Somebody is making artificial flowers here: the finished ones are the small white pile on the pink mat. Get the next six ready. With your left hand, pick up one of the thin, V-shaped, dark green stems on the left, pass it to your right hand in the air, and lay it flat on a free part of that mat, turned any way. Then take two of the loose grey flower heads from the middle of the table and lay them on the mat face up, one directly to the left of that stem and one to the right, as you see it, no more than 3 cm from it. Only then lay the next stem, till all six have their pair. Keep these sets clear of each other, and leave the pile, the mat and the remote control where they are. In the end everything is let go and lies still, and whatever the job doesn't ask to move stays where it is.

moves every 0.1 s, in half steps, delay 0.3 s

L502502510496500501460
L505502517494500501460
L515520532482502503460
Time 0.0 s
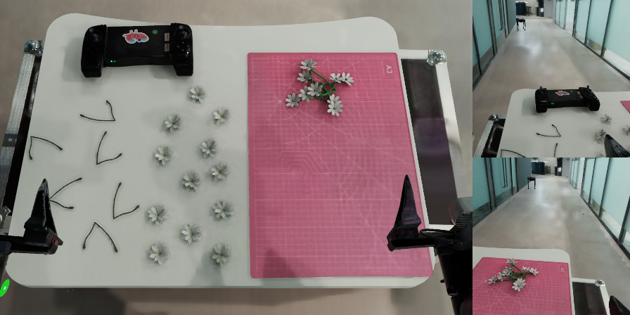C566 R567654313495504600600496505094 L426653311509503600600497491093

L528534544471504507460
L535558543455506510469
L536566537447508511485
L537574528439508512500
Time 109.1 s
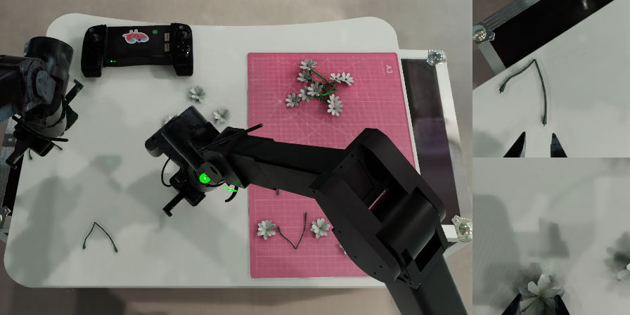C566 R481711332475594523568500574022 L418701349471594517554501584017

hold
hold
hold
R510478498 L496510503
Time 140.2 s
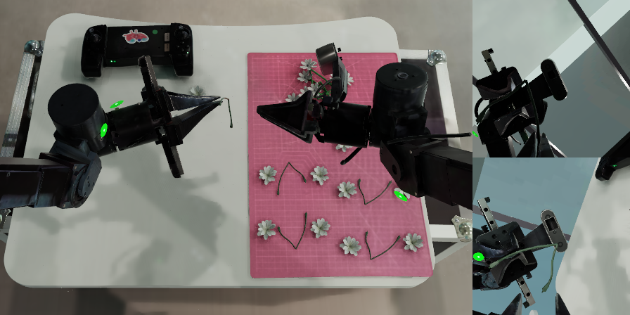C566 R507660338405520525527592530022 L495655342594500534474436572003

L501488504
L501488504
L501490504
L500492502
L500494500
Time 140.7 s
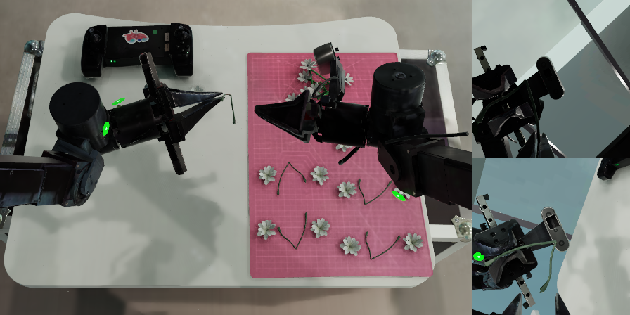C566 R507659339405520525527592530022 L495654342594499534473436572003

L502496500
L502496500
hold
hold
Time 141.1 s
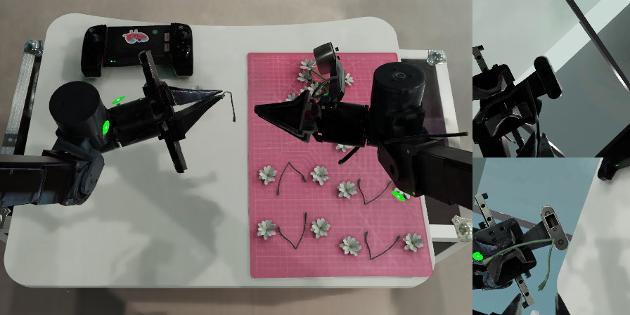C566 R507659339405520525527592530022 L496653343594498534473436571003

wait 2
R487504506
R472510513500500498500
R462512516499500496500
R462510516
R472510513
R479508508
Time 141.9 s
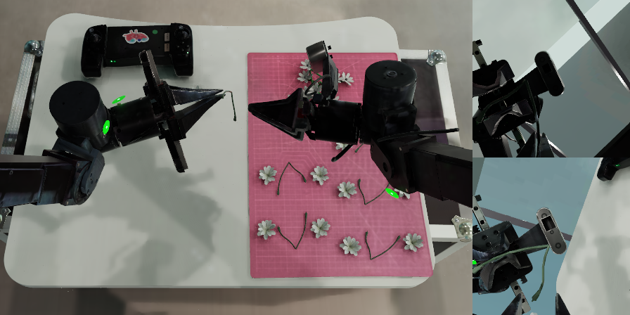C566 R503661340405520524527591530022 L496653343594498534473435571003

R489502506500500498478
R497500505500500498478
R500502500500500498490
R500504498
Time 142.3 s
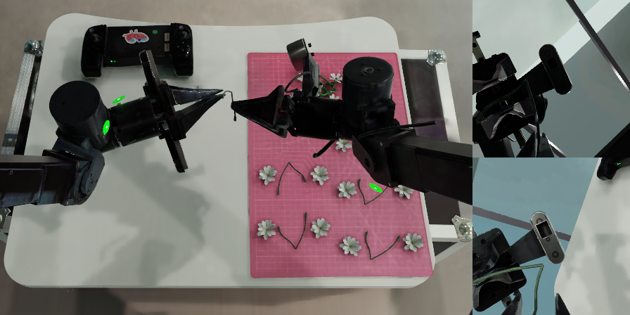C566 R498662342405522524528591530010 L496653343594498534473435571003

R500504500
R502504500
hold
hold
hold
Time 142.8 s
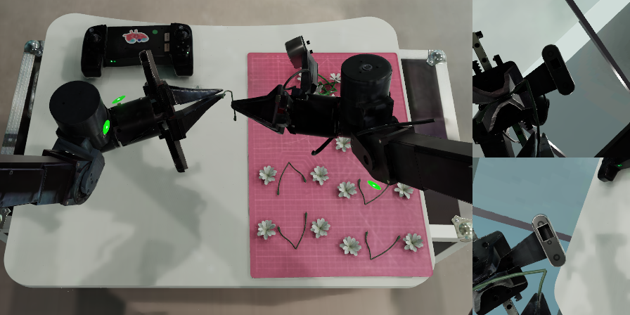C566 R498662342405522524529591530001 L496653343594498535472436571003

hold
L498498500500500500515
L498498500500500500515
L500498500500500500510
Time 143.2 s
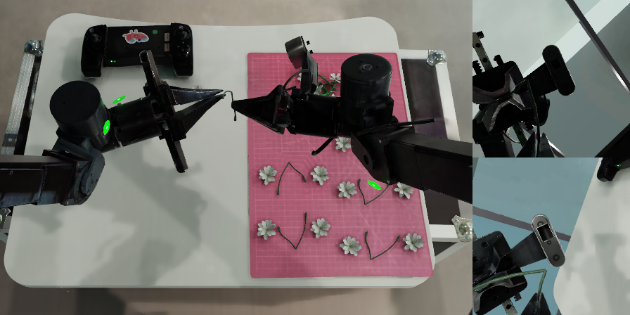C566 R498662342405522524529591530001 L496653343594498534473436572003

hold
hold
hold
R520498499 L479502493500500502500
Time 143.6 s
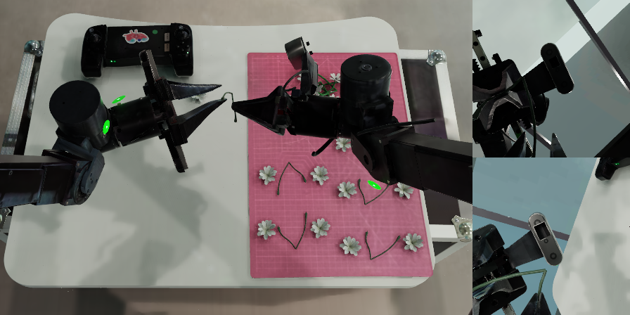C566 R499663342406523524529591530001 L496653343594498534473436571017

R542500499502500498500 L459504486503500504500
R560514510509494482500 L438510478516502522500
R566528517513488469500 L431514473529504540500
R561546524515482455500 L433518473537506551526
R555558523518480448500 L441528473535508553526
R551574526518476440500 L445532475535508555515
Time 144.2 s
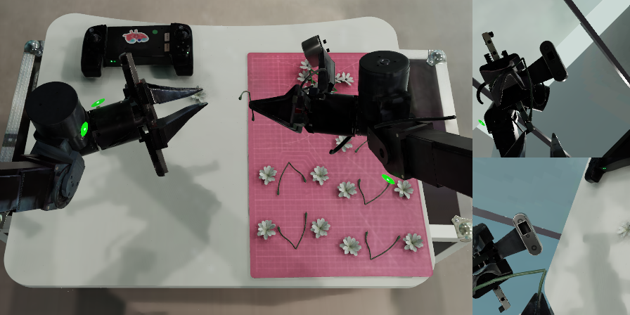C566 R508665345408530524537587534001 L485652340594505535480427565017

R549580528521476434500 L447526476537510555500
R550582530523474429500 L445524477540510558500
R545584529524474427500 L444526479540508560500
R539590528523474429500 L442526479543508564500
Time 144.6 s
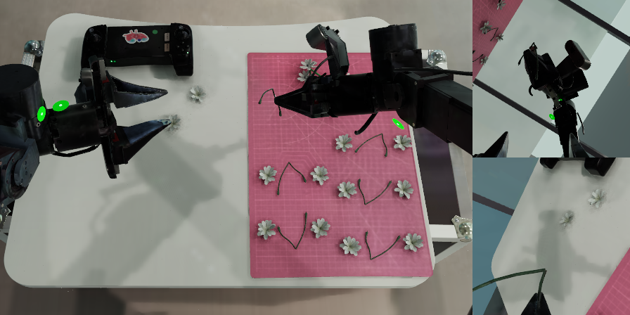C566 R518675352421558518558564550001 L474654336590527535508412546042

R535592529523474429500 L442524479545508563500
R531590525520478438500 L442522479545508565500
R526588522517482446500 L440520482545508565500
R517574517513488465500 L438522482543508566500
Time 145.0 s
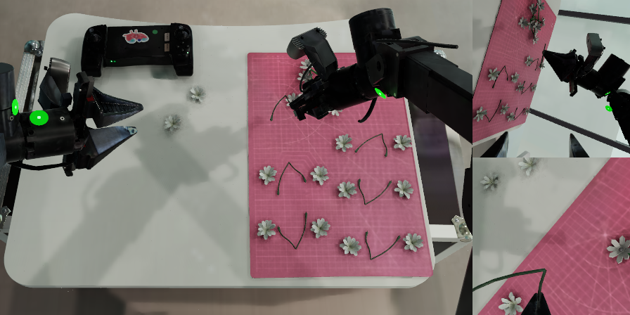C566 R525691359450585519569525568001 L464656333577548542543412521042

R511560514509492480500 L436522482543508566500
R503540508505496491500 L434522483543508566500
R502530502 L432520483544508568500
R500520500 L428518484543508566500
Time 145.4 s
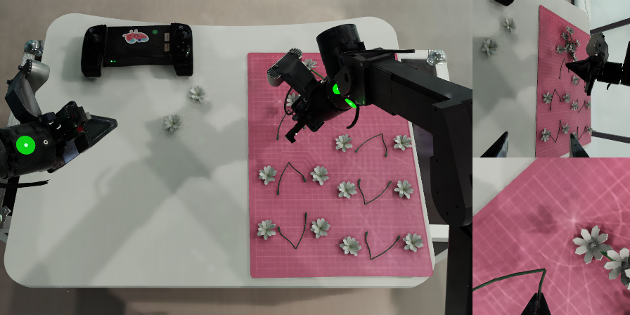C566 R528706361471593523566502575001 L453658330557560556575434495042

R500516498 L427514486543508564500
R499510496 L431512487537508555500
R499506496 L439510488532508547500
R500504498498498500514 L454510491524506535500
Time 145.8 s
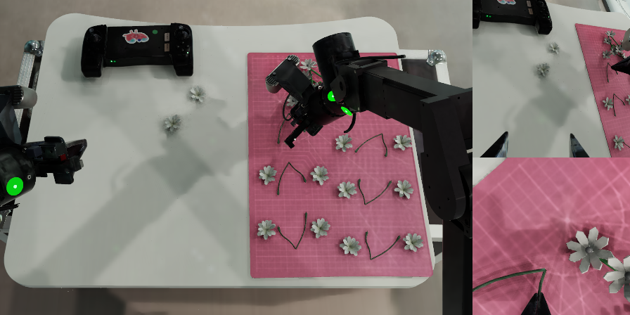C566 R528710362472593524566500575001 L440660326535561571593471478042

R499504496498500500514 L464508494516504524500
R499502496498500500510 L479504497508504513500
L494504499503504506500
L504504499
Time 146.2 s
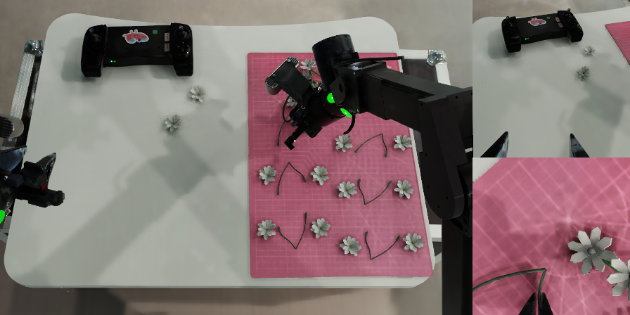C566 R528710362472593524565500576012 L430661324524555580596497473042

L504504499
L502504500
L502504500
L502504500
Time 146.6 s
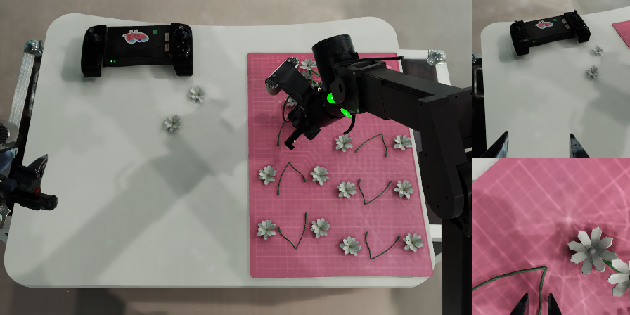C566 R528710362472593524565500576013 L429661324523554581596499473042

L502504500
hold
hold
hold
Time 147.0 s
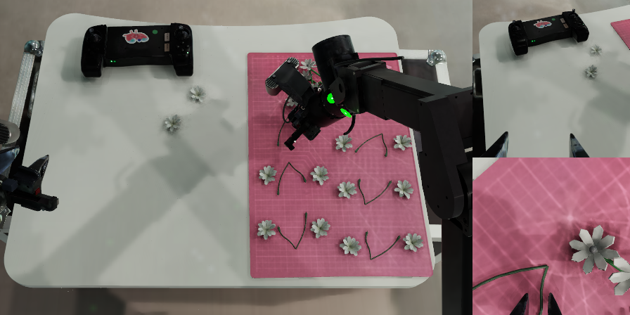C566 R529710362472593524565500576013 L429662323524554580596499472042

R490478500
R481454497
R432438495505504503529
R392434496509508507529
R359452491510510511518
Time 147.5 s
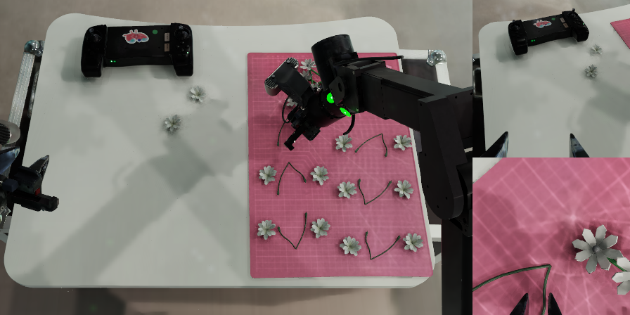C566 R527708361472593522565502576013 L429662324524554580596499472042

R354466490510514513500
R360480497512518512500
R362492501514518512500
R381500504512516510500
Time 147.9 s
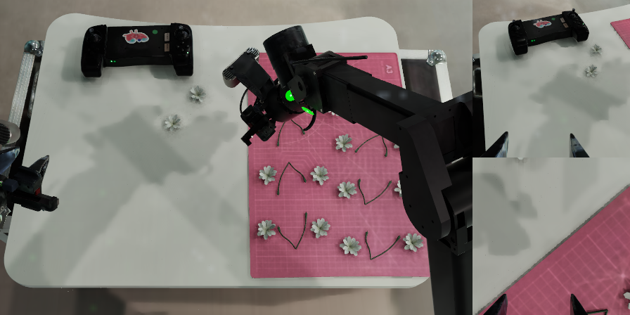C566 R503699358468590528567501574042 L429662323524554580596499472042

R400502507510514509500
R433506511507512505500
R460510515507510503500
R484506513504506501500
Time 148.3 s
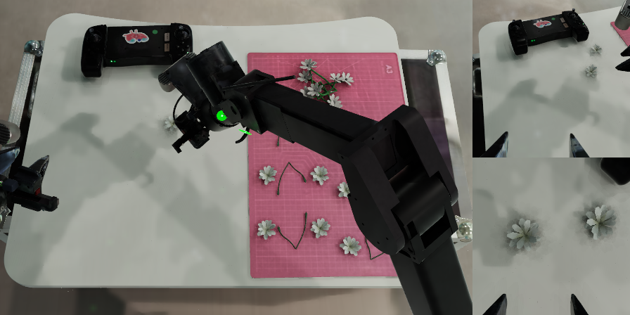C566 R478700356464587535571501570042 L429662323524554580596499472042

R496498513504504501500
R498492511
R498492511
R500492510
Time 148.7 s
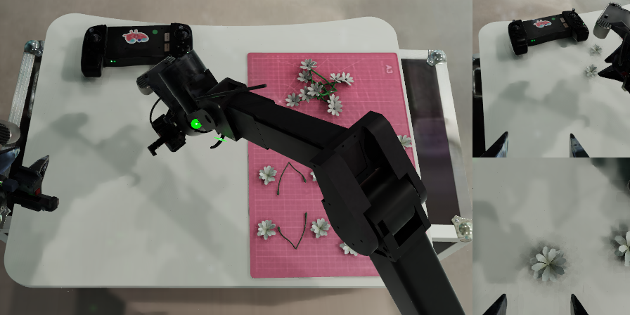C566 R473702357465586536573501568042 L429662323524554580596499472042

R500492510
R499494508
R499496506
hold
hold
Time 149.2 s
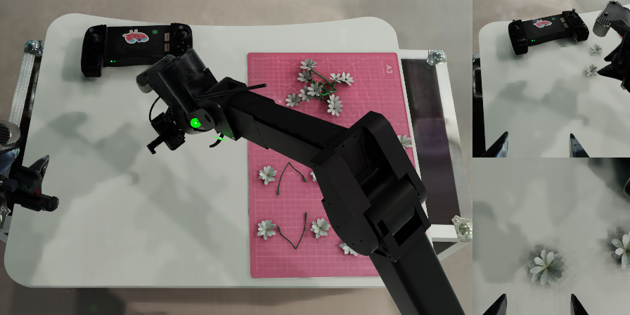C566 R473701358465586538574500568042 L429662323524554580596499472042

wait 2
R495520507
R492542515
R492554515
R494552513
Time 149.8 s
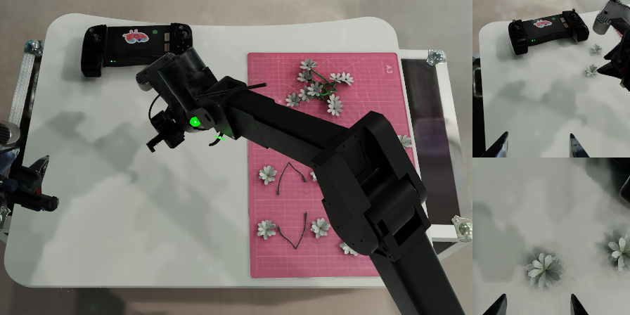C566 R473702359465585539574500567042 L429662324524554580596500472042

R493530507
R494516503
R496504501
R498504498
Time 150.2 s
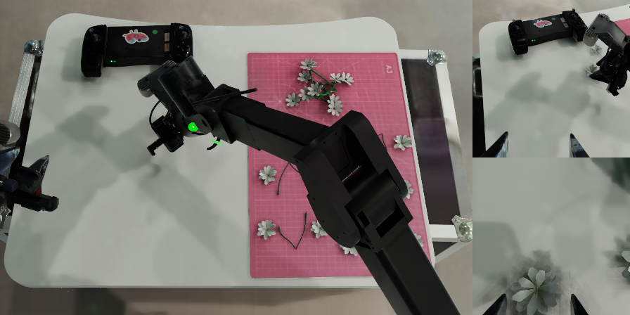C566 R472712361466586538574500567042 L429662324524554580596500472042

R500504498500500500495
R500504498500500500495
R500504498500500498492
R501504496498500498492
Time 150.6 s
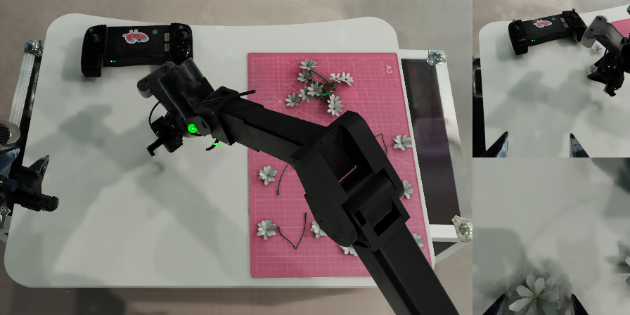C566 R471712361465585539574500567041 L429662324524554580596500472042

R504504497498500498492
R503504495498500498492
R503504495500500498492
R504504497500500498492
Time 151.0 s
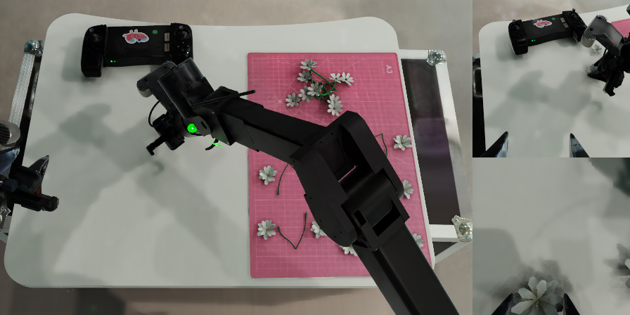C566 R471712362465585539574500567030 L429662324524554580596500472042

R504504499500500498492
R504504499500500498492
R504504499500500498495
R504504499500500498495
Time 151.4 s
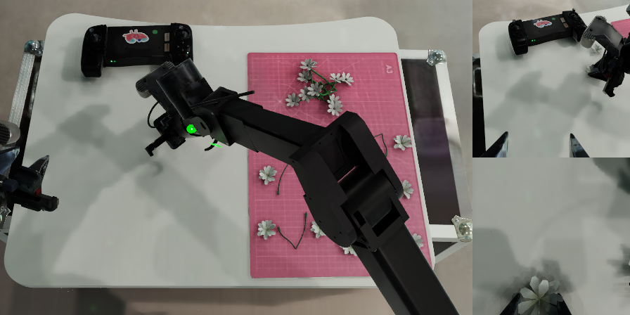C566 R471712361464585539574500567023 L429662324524554580596500472042

R504504499500500498506
R504502499
R504502499
R504502499
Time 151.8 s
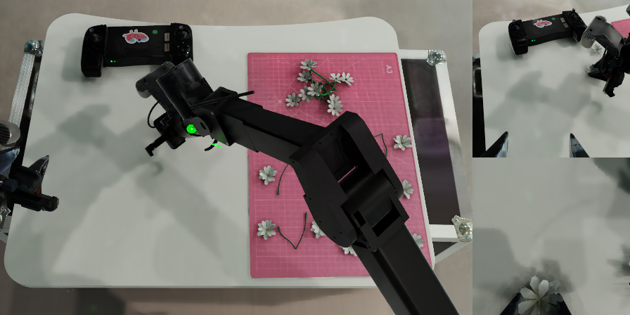C566 R471712361464585539574500567023 L429662324524554580596500472042

R504502499
R504502499
R504502499
hold
R510478498
R516454497
R558434496498508502500
R585414500504516510500
R610428506508522511500
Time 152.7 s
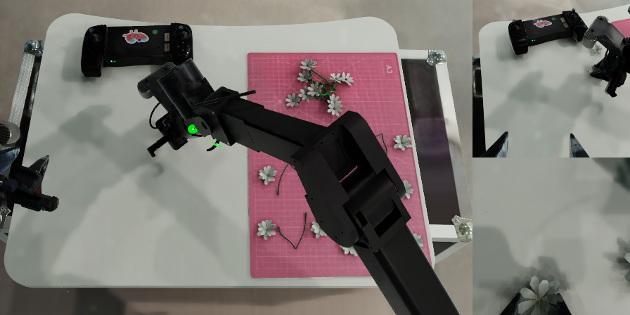C566 R475711360469587538575498566023 L429662324524554580596500472042

R617454511510526513500
R605486509508524511500
R589500512508520513500
R551510516510510513500
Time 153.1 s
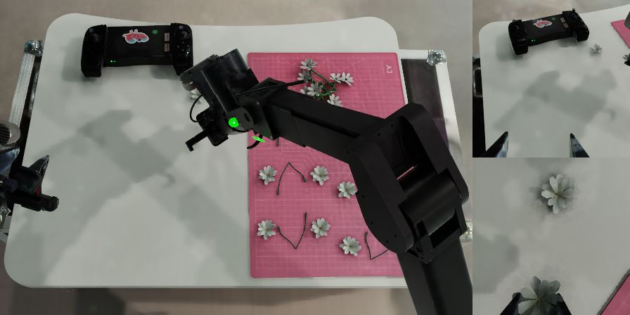C566 R498703358476588540583497556023 L429662324524554580596500472042

R523516516510504513500
R493510517510498513500
R483508517508496513500
R476502516508496511500
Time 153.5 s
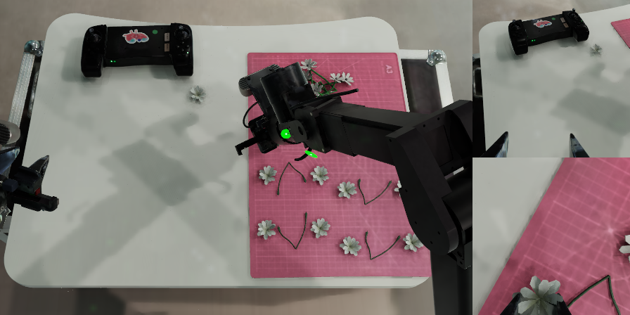C566 R516708357481588544589497545023 L429662324524554580596500472042

R476498514508496511500
R479496510506496509500
R481496507503496508500
R481496505503496508514
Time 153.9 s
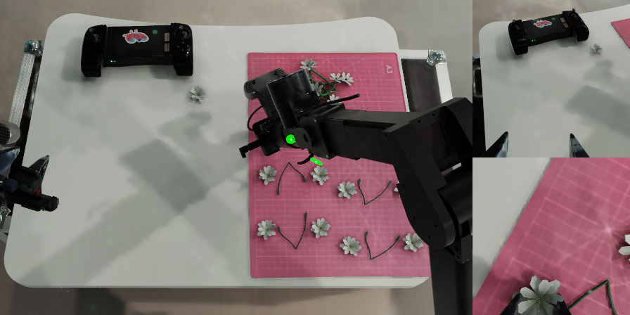C566 R516711358479586546589498546023 L429662324524554580596500472042

R483496505503496508514
R480496503501496508509
R478496502501496508500
R480498499501496506500
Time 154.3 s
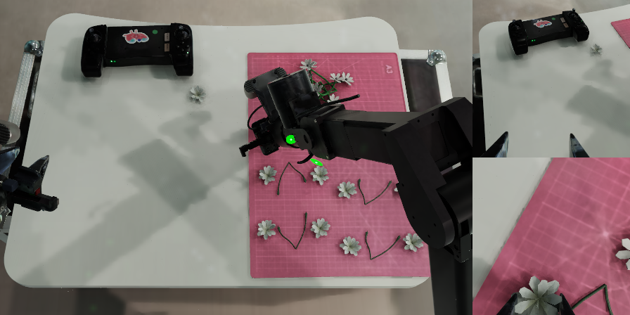C566 R516711359479586547589497545035 L429662324524554580596500472042

R486496500
R492498501
R496498501
hold
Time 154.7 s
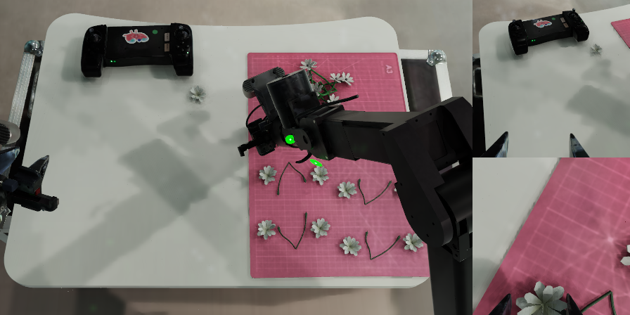C566 R514711359476585547589499547036 L429662324524554580596500472042

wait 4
R498476502
R495456505
R459434523504496501507
R424420545509492505507
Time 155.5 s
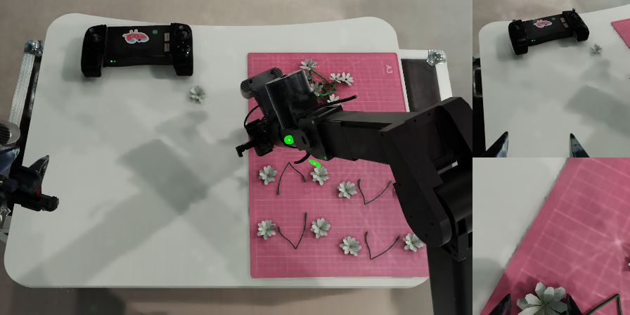C566 R513711359476586546588500547036 L429662324524554580596500472042

R401442551509488505500
R401474549505488503500
R420500542502490500500
R434504539502492500500
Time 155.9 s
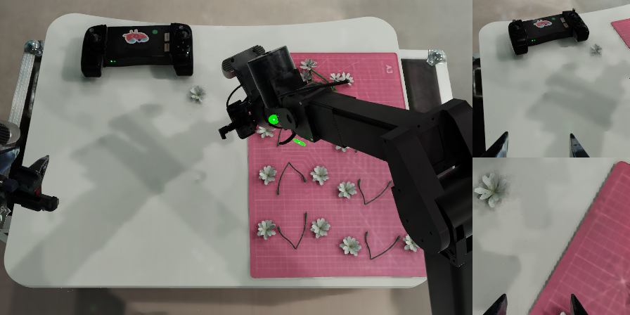C566 R500698366470582548585500552042 L429662324524554580596500472042

R457508532
R473510523502498500500
R490504514
R499496508
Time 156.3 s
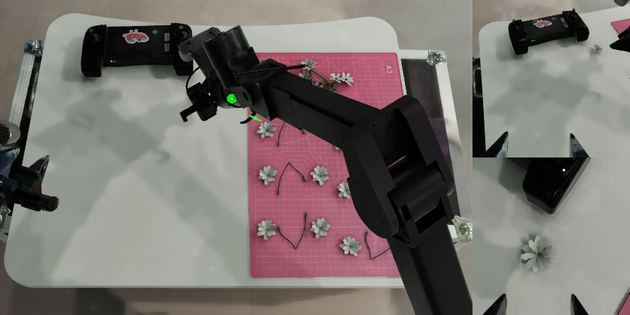C566 R486700372467582547582501557042 L429662324524554580596500472042

R501490508
R501490508
R501490508
R501490508
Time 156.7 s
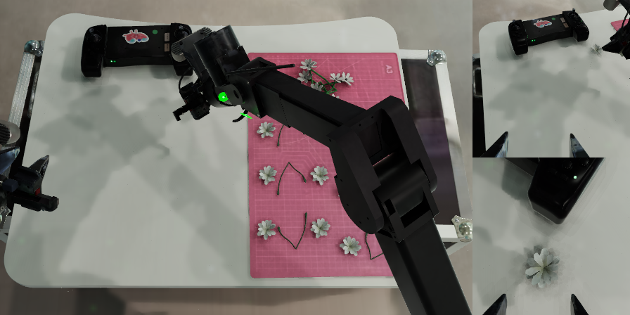C566 R484702373467582546582501557042 L429662324524554580596500472042

R503490506
R501494504
R501494504
R501494504
R500494502
R500494502
R500496502
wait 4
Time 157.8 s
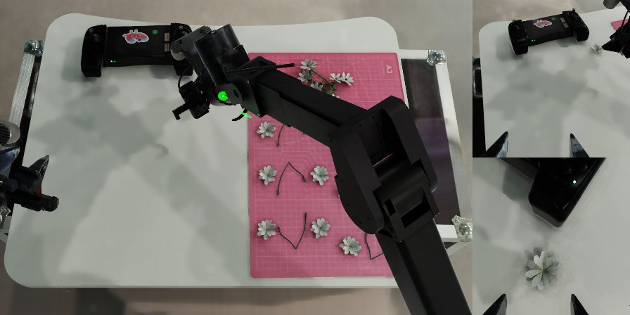C566 R484701374467582547582500558042 L429662324524554580596500472042

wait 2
R495520509
R490540516
R489556518
R494564511
R497546507
R499528504
R501516504
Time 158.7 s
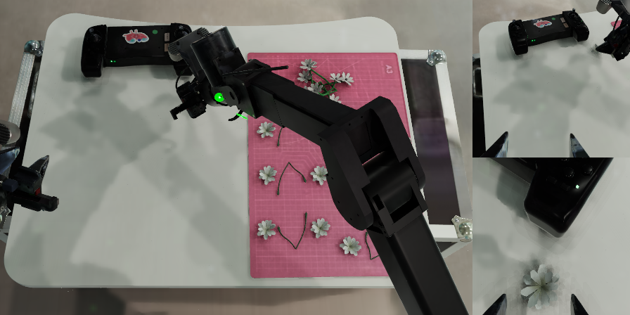C566 R482709376467582547582500558042 L429662324524554580596500472042

R500512502
R500512500500500500495
R500512498500500500495
R502512498498500500492
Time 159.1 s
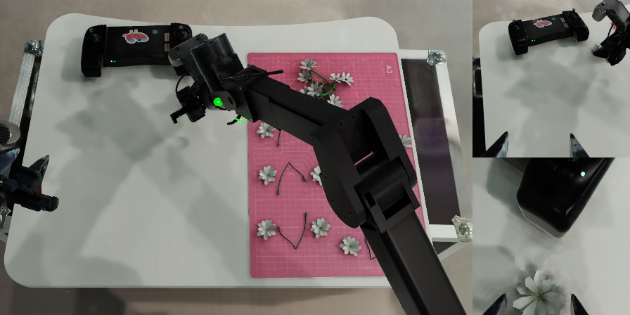C566 R482711377467581547582500558042 L429662324524554580596500472042

R503512495498500498492
R501508496498500498492
R502504498498500500492
R502504498498500500492
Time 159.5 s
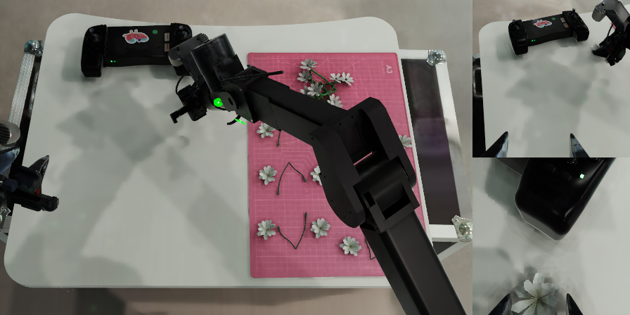C566 R482711377466581548582500558033 L429662324524554580596500472042

R502504498500500500492
R502504500500500498492
R502504500500502498492
R504504497498502498495
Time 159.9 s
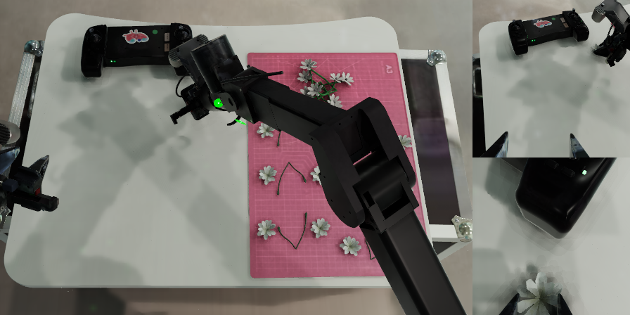C566 R482712377466581548582500558023 L429662324524554580596500472042

R504502497500500498495
R504502497500500498506
R502502500
hold
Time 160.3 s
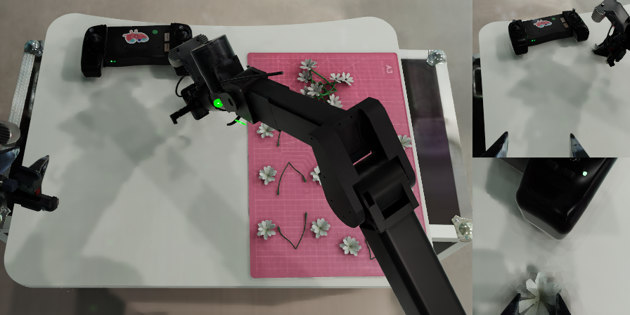C566 R482712377466581548582500558023 L429662324524554580596500472042

R504504497
R502502498
R502502500
R508482497
R511462494
R548444484500504500500
R574426480503508506500
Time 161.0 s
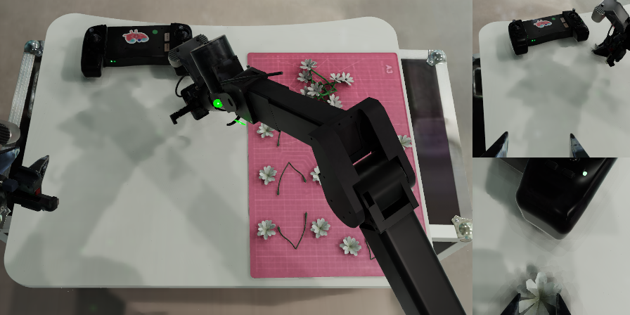C566 R482712377467581548582500557023 L429662324524554580596500472042

R596428482507516507500
R605440483510520509500
R610462476510522509500
R610472478510524509500
